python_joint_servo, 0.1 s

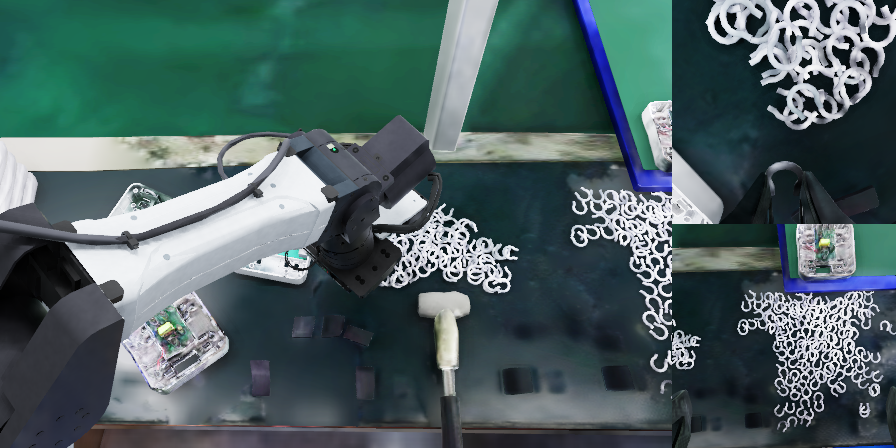R joints -12 77 99 -84 -5 -11, 275 -356 308, 47 -1 -88, -1 -100 1, 98. L joints -47 116 88 -55 0 -4, 278 8 50, 8 -9 -99, -69 -72 1, 17. Camera 21 13 712, 43 2 -90, 1 -100 -2
right.servo_j([-0.215, 1.347, 1.724, -1.469, -0.088, -0.187])
right.gripper.move(0.098)
left.servo_j([-0.826, 2.029, 1.534, -0.952, 0.002, -0.064])
left.gripper.move(0.017)

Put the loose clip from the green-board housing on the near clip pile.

left.servo_j([-0.871, 2.157, 1.705, -0.925, -0.003, -0.188])
left.gripper.move(0.010)
